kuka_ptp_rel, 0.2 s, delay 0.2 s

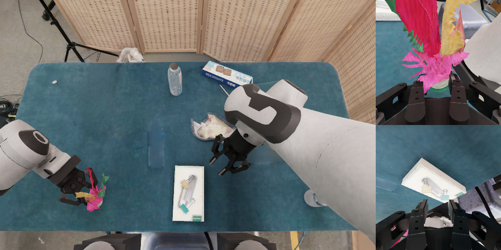R joints -4 -4 5 -152 33 115 -18, 297 -144 147, -42 49 -76, -77 -64 1, 34. L joints -8 13 30 -152 -25 109 110, 205 270 77, -55 -58 -60, -83 46 32, 30. Camera 151 -47 873, 37 0 -93, -1 -100 0

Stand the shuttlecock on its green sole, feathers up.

R: GRIP(33.9)
L: PTP_REL {A1 1.80, A2 2.96, A3 -2.12, A4 2.62, A5 0.63, A6 -2.57, A7 7.64}
L: GRIP(0.0)
